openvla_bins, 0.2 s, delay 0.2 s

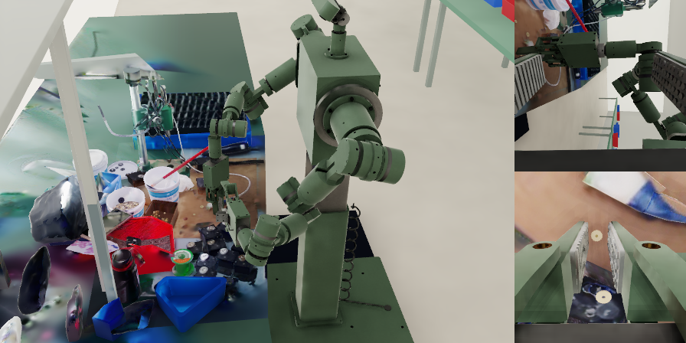R -141 139 2049, 0 83 56, 59 -45 67, 16. L -97 73 1685, -28 -40 87, 1 -91 -42, 83. Base. Head 0 55. Camera 1288, 0 -83 -56

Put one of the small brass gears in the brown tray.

128 127 128 128 128 128 15 128 128 128 128 128 128 255 128 128 128 128 128
